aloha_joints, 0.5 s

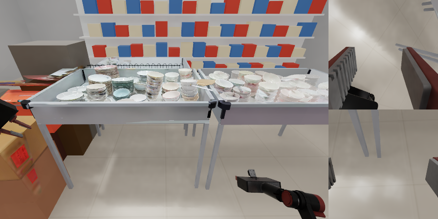R joints 113 -77 -85 -76 17 52 -8, 615 -409 -115, 75 -1 -67, -2 -100 -1, 70. L joints -147 -61 80 -79 -45 116 -44, 593 557 203, 45 -37 -82, 55 -61 57, 35. Torso joints 397. Base. Camera 100 -2 582, 87 0 -50, 0 -100 0
[-2.564, -1.065, 1.403, -1.373, -0.781, 2.020, -0.761, 0.50, 1.976, -1.342, -1.487, -1.324, 0.295, 0.916, -0.137, 1.00, 0.397, 0.000, 0.000, 0.000]

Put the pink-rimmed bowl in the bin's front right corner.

[-2.564, -1.065, 1.403, -1.373, -0.781, 2.020, -0.761, 0.49, 1.976, -1.342, -1.487, -1.324, 0.295, 0.916, -0.137, 1.00, 0.397, 0.023, -0.005, -0.035]
